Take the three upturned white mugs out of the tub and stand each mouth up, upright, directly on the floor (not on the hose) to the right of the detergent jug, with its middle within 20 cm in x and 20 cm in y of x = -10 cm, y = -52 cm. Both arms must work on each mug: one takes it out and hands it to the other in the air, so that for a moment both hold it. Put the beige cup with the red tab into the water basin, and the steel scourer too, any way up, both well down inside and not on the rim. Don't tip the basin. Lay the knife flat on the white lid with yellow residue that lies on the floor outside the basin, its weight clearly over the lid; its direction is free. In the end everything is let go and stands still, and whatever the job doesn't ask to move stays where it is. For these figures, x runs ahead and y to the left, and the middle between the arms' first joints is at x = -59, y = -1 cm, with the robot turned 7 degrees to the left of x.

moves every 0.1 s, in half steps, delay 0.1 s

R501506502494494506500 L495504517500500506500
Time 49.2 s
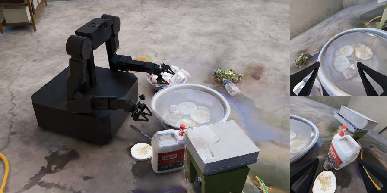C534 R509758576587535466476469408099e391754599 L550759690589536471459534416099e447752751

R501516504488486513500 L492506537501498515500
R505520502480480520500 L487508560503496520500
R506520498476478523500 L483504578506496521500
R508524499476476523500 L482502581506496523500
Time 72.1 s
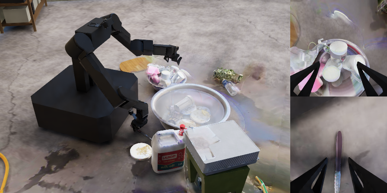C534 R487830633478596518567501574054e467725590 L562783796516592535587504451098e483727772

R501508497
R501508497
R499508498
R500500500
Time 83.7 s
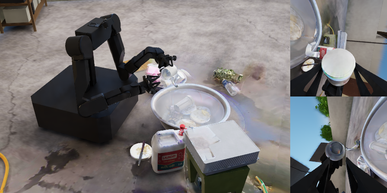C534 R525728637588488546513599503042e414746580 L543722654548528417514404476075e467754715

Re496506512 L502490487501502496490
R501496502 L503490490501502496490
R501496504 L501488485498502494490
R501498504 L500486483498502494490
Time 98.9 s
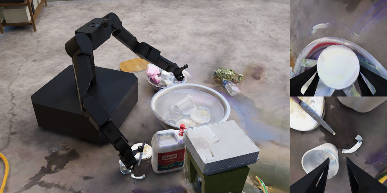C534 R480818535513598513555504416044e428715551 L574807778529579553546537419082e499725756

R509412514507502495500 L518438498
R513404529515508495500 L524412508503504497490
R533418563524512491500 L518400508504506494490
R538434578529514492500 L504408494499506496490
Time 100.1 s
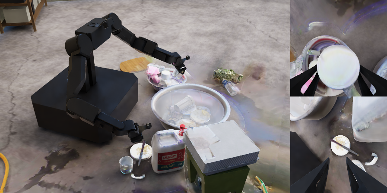C534 R493784563529583547530539413044e409716548 L573782761527589536546521414082e494719769

R511462549520512495500 L487476464487502498490
R510460558521508493500 L488474462486502497490e486510507
R513456559523516494500 L483476457483500500490e485510505
R505466556520510495500 L485482459485502499490
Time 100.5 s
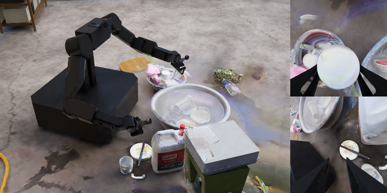C534 R496776571537575555519552417044e404718549 L570779753526593526547511413082e493720770

R507460561521508494500 L486482450485504499490
R513454561526516495500 L479482442481502500490
R508462557521510493500 L481486447483502500490
R507464561521510494500 L482484438480502499490
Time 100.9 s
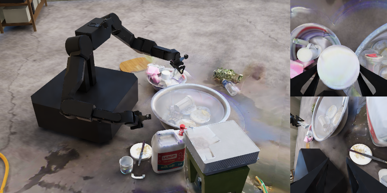C534 R498768581545565562512564424044e400720551 L568775745526595516548502412082e492721770

R512460564526516495500 L478482432477502500490
R508470552517506494500 L482488449485504499490
R509470554520508495500 L480486445483504500490
R516466552526518495500 L477484440479500501490e497504499
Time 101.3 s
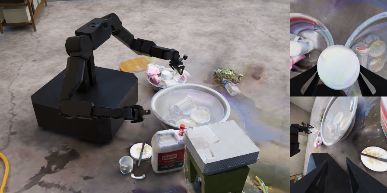C534 R500762590552555565507574433044e398724554 L566772735525597504548491413082e491723768

R517458572529516492500 L475478424475502501490e498506494
R519460578531516493500 L478472421476504498490
R524458574531518493500e499556556 L477474417474504499490
R526460572531518493500e501560561 L476472415471502497490
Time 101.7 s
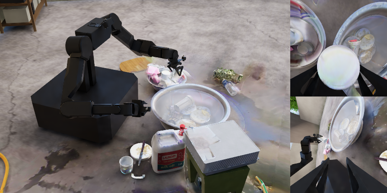C534 R504755600563540566500585448044e397731560 L562769723524597489550478416082e491725767

R528460573531518491500 L474474422472502499490
R529464568529518492500 L471476425473502501490e491522482
R533470567526516495500 L471478425473500501490e492522477
R536478570524512496500 L474474428474500499490
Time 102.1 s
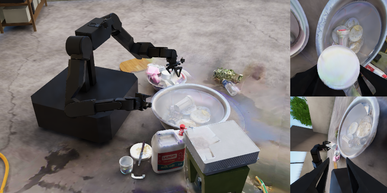C534 R511749613574525563497594466044e399740571 L558765708522593470551463422082e490730762

R535488557513506495500 L472474423472502499490
R536498547 L468478422472502499490
R525504521 L469478426472500499490
R517502505 L470478428473500501490
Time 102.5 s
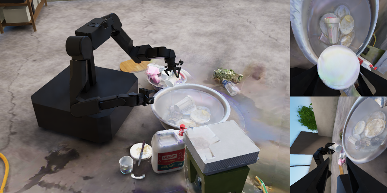C534 R517746623577517562499597475044e403746579 L554760694522586454551450430082e488735755

R505510496 L470476428473500501490
R505510496 L470476428473500501490
R506508498 L468476429473500501490
R504506499 L468478429475500501490
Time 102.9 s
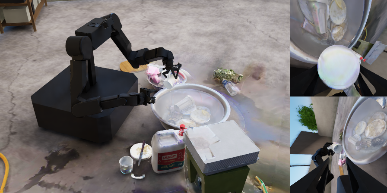C534 R517746623577517562498597475044e405746579 L549756680521577439553439441082e484742745

L471476430474500499490
L468476429473500501490
L469476430473498501490
L469476432473498501490
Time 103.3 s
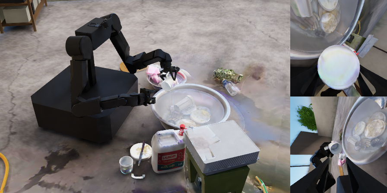C534 R518747623577518561498597474044e405746579 L545752665521565427554430453082e480748733

L469476432473500501490
L471478438475500501490
L479484461483500500490
L480488469487498500490
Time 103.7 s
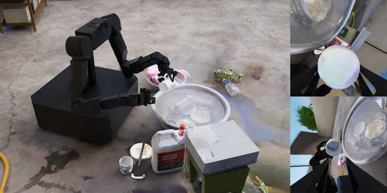C534 R518747623577518561498597474044e405746579 L540748652520552417555424465082e474752720

L484488474487498500490
L480486467485500501490
L482488473487500500490
L489494487493498498490
